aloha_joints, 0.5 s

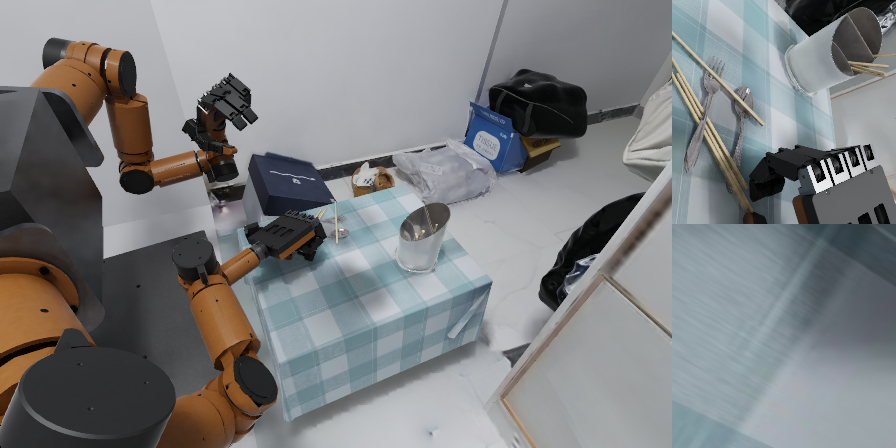R joints 136 -107 19 70 130 74 67, 417 -3 8, 15 -5 -99, -97 18 -15, 25, tips -95 -81 142, -89 -103 142, -63 -119 143, -37 -90 42, -19 -109 35. L joints -81 -101 -108 108 -142 -78 -60, 340 167 305, 29 -82 -50, 59 -26 77, 84, tips -95 67 155, -127 154 152, -103 174 151, -37 90 43, -19 109 35. Camera 223 -673 794, 30 65 -70, 91 -42 0
[-1.416, -1.756, -1.888, 1.884, -2.476, -1.355, -1.046, 0.56, -0.095, 0.067, 0.155, -0.127, 0.154, 0.152, -0.103, 0.174, 0.151, -0.037, 0.090, 0.043, -0.019, 0.109, 0.035, 2.376, -1.859, 0.329, 1.214, 2.262, 1.290, 1.175, 0.17, -0.095, -0.081, 0.142, -0.089, -0.103, 0.142, -0.063, -0.119, 0.143, -0.037, -0.090, 0.042, -0.019, -0.109, 0.035]

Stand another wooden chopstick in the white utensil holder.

[-1.416, -1.756, -1.888, 1.884, -2.476, -1.355, -1.046, 0.56, -0.095, 0.068, 0.154, -0.127, 0.154, 0.152, -0.104, 0.175, 0.151, -0.037, 0.090, 0.043, -0.019, 0.109, 0.035, 2.423, -1.838, 0.289, 1.194, 2.311, 1.352, 1.216, 0.16, -0.095, -0.081, 0.141, -0.089, -0.103, 0.142, -0.063, -0.119, 0.143, -0.037, -0.090, 0.043, -0.019, -0.109, 0.035]
